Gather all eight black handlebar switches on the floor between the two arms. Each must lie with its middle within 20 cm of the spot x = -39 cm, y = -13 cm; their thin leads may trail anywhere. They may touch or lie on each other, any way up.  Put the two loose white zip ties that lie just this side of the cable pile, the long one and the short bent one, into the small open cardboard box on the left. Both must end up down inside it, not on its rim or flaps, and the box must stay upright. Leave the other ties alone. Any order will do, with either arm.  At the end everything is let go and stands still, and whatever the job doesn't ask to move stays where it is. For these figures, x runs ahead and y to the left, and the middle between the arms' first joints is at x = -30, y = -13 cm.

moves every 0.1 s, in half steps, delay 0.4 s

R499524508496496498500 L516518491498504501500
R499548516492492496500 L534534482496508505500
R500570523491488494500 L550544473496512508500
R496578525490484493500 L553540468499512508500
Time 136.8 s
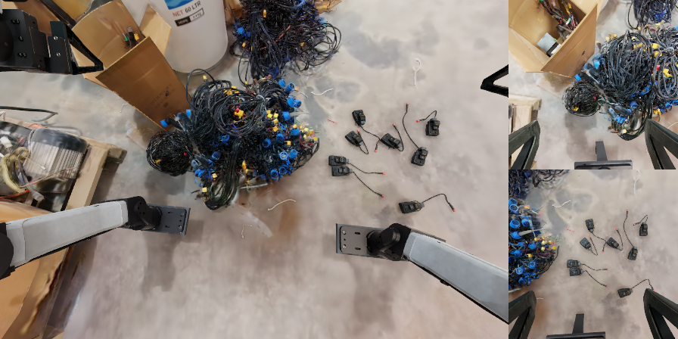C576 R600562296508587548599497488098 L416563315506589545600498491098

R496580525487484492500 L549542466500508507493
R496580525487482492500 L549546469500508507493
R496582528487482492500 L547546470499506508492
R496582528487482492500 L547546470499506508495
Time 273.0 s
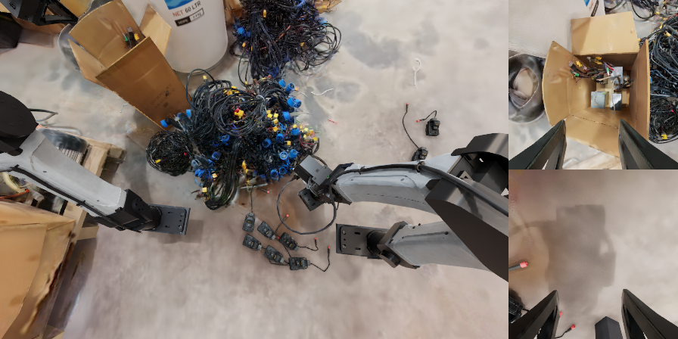C576 R548662264503600499585498553057 L394569358515584551568529433050

R579494526503512500500
R580494523503512500500
R580494520502512499505
R579494519502512499505
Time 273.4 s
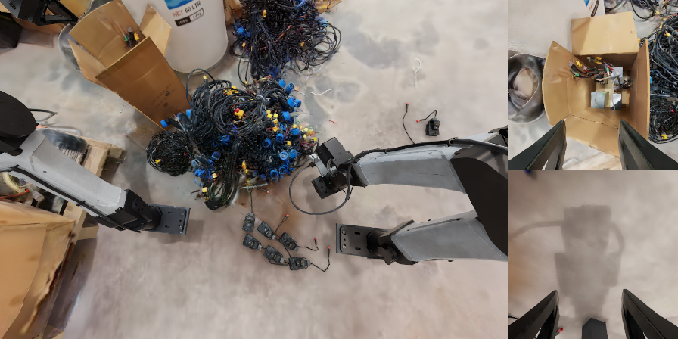C576 R559662272502600499590498543057 L394569358515584551568529433050

R580494520503512500500
R581494525504512499500
R579494529504512499500
R578496527502512499500
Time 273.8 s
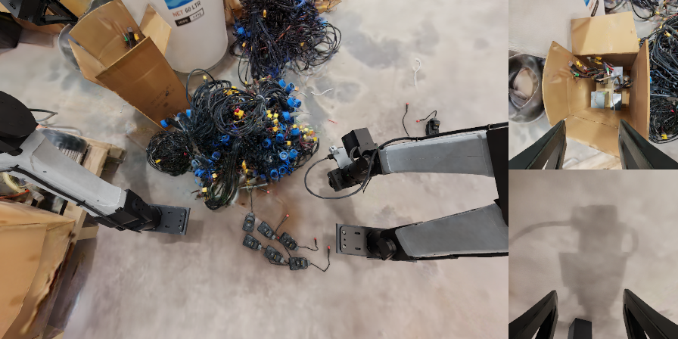C576 R574662276502600498595499531062 L394569358515584551568529433050

R578498521500512500500
R580498520500512500500
R581496522500514500500
R580496523500514500500
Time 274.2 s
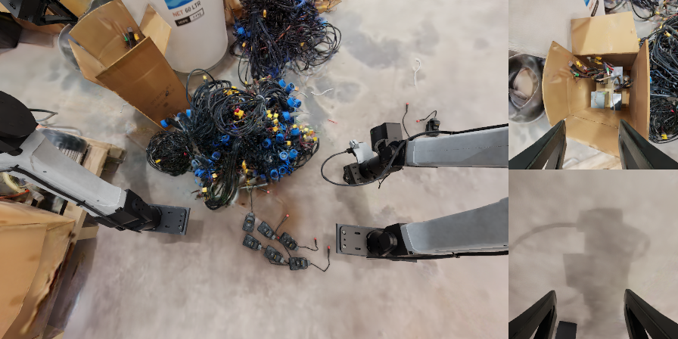C576 R588662281501600500598499520062 L394569358515584551568529433050

R580498523502514499500
R578498521502516499500
R578498521500516500500
R578498521500516500500
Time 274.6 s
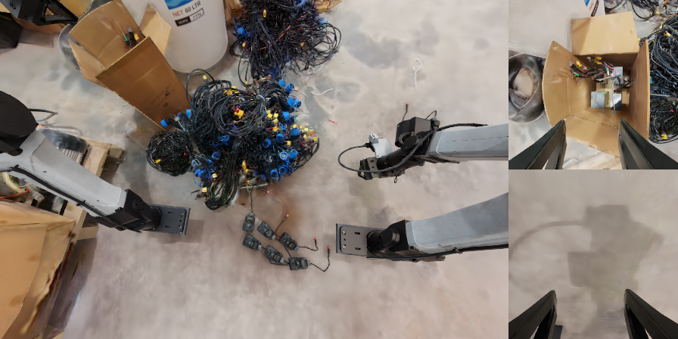C576 R599662284501600499599499510062 L394569358515584551568529433050

R581498522502518499500
R580498520500518500500
R580498520500518500500
R581500522500518500500
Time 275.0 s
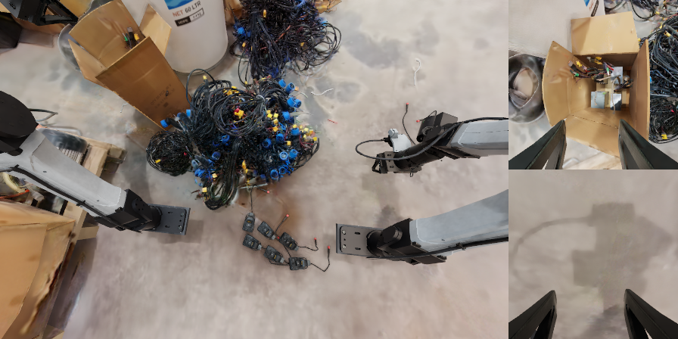C576 R614662288501600499600499498062 L394569358515584551568529433050

R581502522502520499500
R581504522502520499500
R580508520500520500500
R580512520500522500500
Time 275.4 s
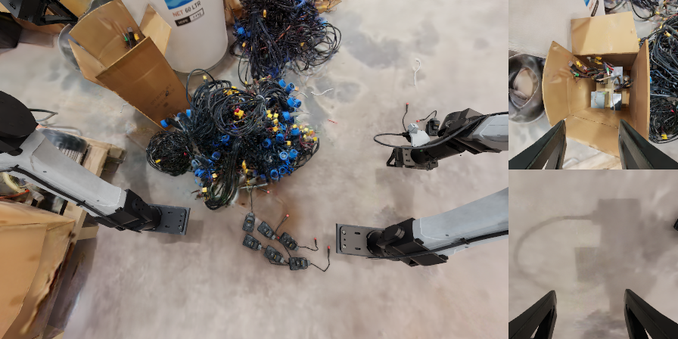C576 R626662291501600499599499489062 L394569358515584551568529433050

R580518520500522500500
R573518518500522500500
R551512512500518500500
R542510509500516500500
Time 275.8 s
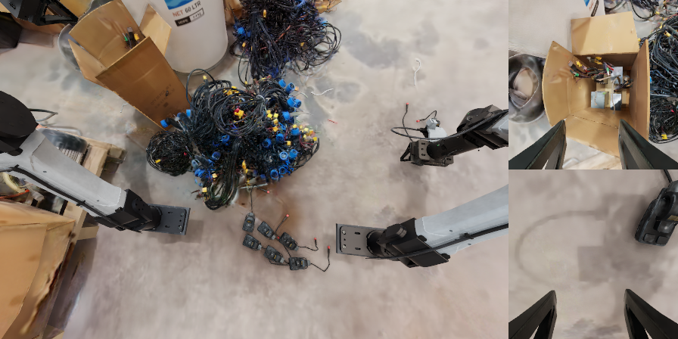C576 R640663295501600499598499479062 L394569358515584551568529433050

R539508509500516500500
R540510507500516500500
R535508504500516500500
R524506502500512500500
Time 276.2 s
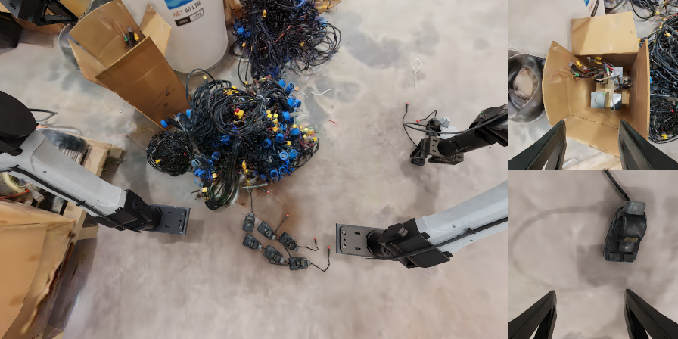C576 R651666298501600499596499471062 L394569358515584551568529433050

R518504501500510500500
R517504502498510501500
R518504501498510501500
R521506502500510500500
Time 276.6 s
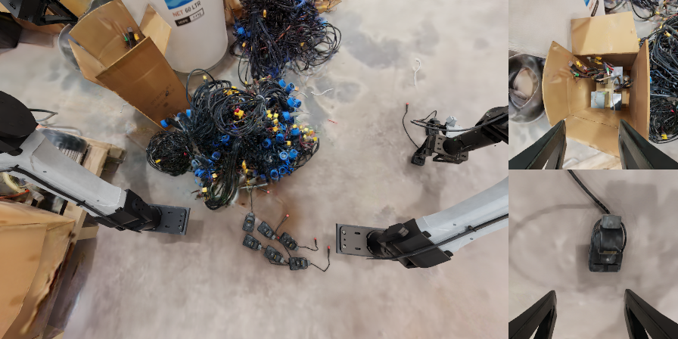C576 R657668300501600499594499466062 L394569358515584551568529433050

R520506500500510500500
R519504498500510500500
R513502498498508501500
R508502497498508501500
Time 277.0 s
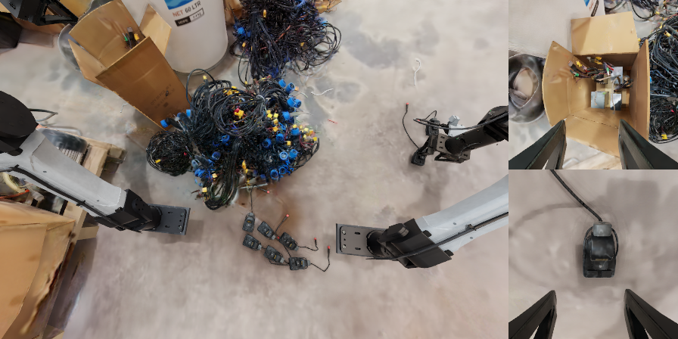C576 R659668301501600499593499464062 L394569358515584551568529433050

R505502496500506500500
R502502496500506500500
R502502496498506501500
R501502494498506501500
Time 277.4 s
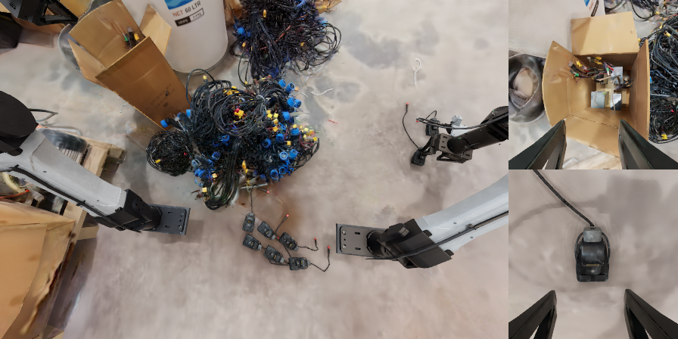C576 R661669301501600499593499463062 L394569358515584551568529433050

R503502498
R503500498
hold
hold
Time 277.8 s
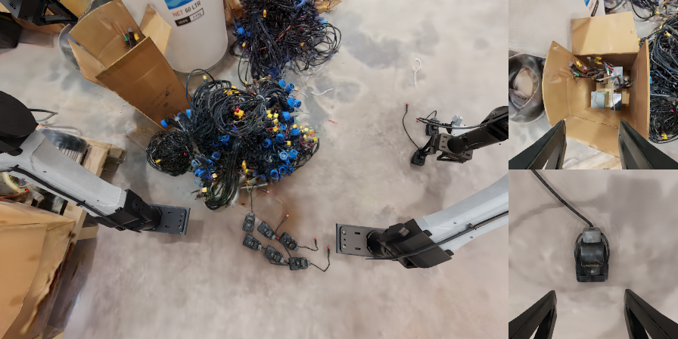C576 R661669301501600499592499462062 L394569358515584551568529433050

hold
hold
R502522503
R504540505499498498500
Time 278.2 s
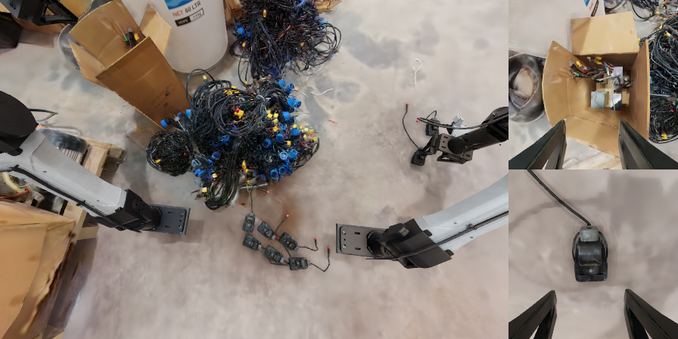C576 R661669301500600499592499460062 L394569358515584551568529433050

R500540503
R501536502
R506528508
R507526510
R505524506
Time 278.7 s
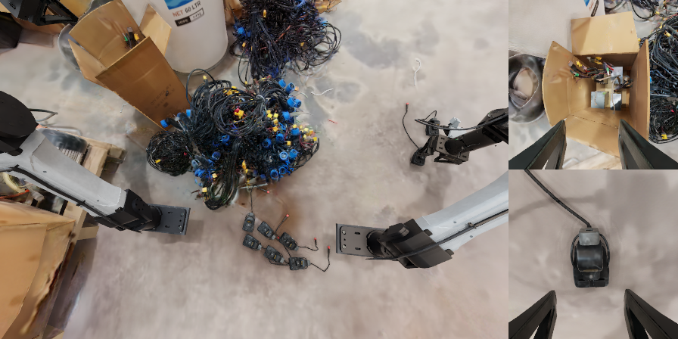C576 R660674300499600497592500460062 L394569358515584551568529433050

R504518505
R505514506
R506512508
R505514506
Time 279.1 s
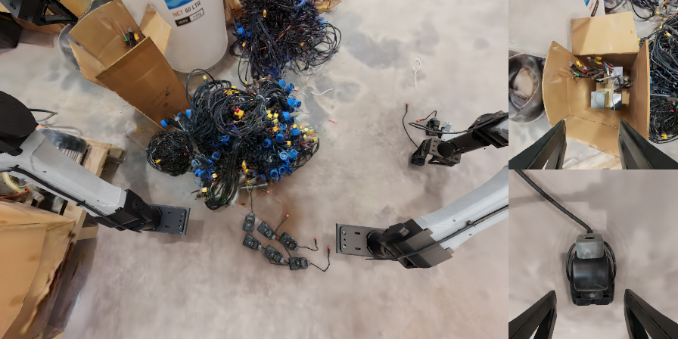C576 R660679300499600497592500460062 L394569358515584551568529433050

R504516505
R504514505
R505508506
R505502506
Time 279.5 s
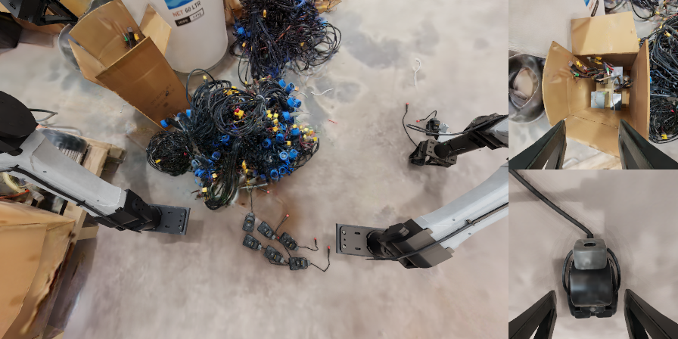C576 R661681301499600497592500460062 L394569358515584551568529433050

R505500506
R504502505
R504500505
hold
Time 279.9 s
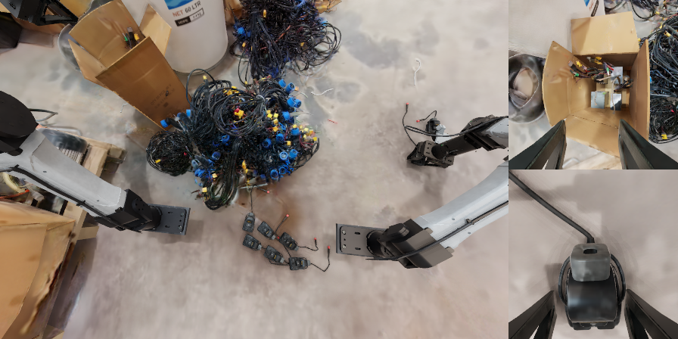C576 R661683300499600497592500460062 L394569358515584551568529433050

R500500503500496500460
R500500500500498500460
R500500500500498500460
R500500500500498500460
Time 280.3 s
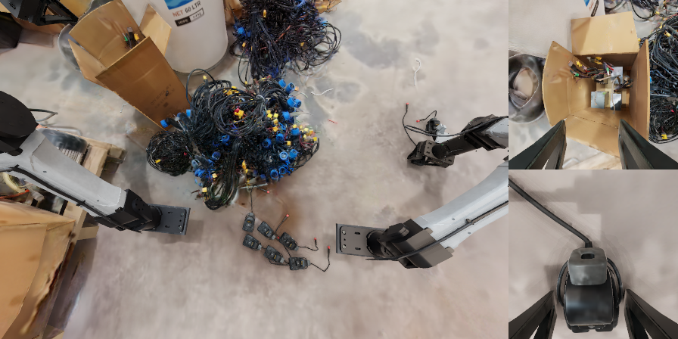C576 R661683301500600498592500460062 L394569358515584551568529433050

R500500500500498500460
hold
hold
hold
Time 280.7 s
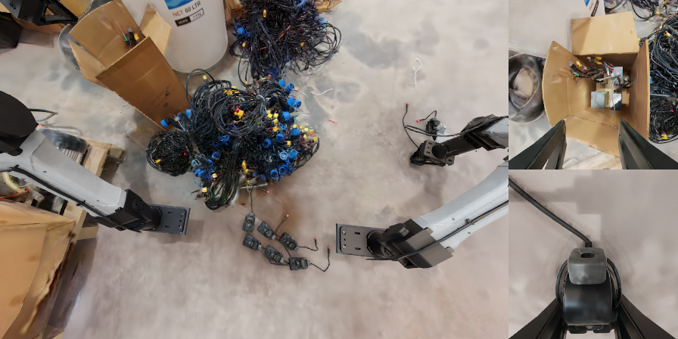C576 R661683301500600498592499460041 L394569358515584551568529433050

hold
R497474500
R497446500
R479408496
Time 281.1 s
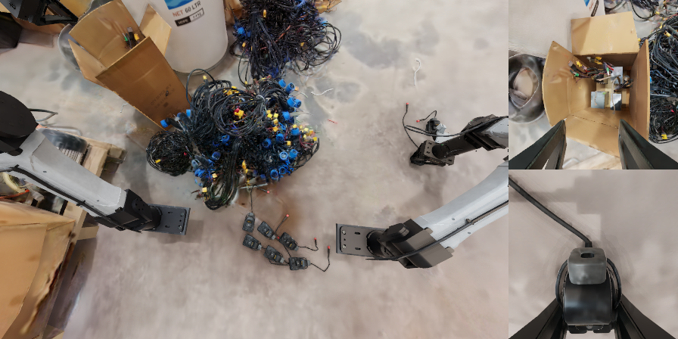C576 R661683301500600498592499460041 L394569358515584551568529433050

R462372493
R446352495505498494490
R430356497507498492490
R420386490505500496490
R418412484
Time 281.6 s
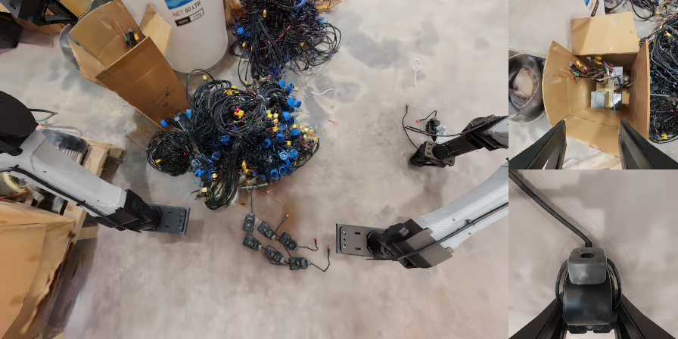C576 R658677298497600495592501461041 L394569358515584551568529433050

R419438478
R415450476502504499490
R413462477
R413468480
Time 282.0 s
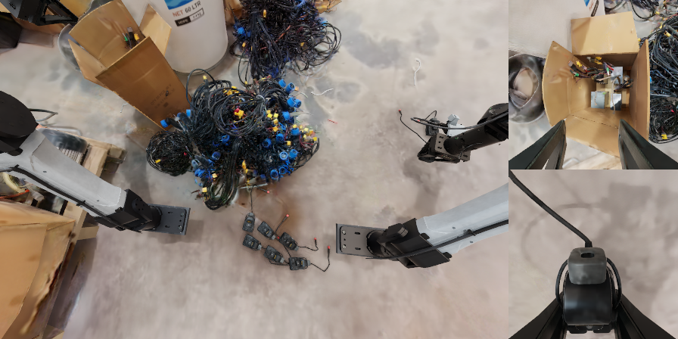C576 R649660298500600498593499464041 L394569358515584551568529433050

R415474483505504496490
R414478479
R414480479503504498490
R416480478503504498490
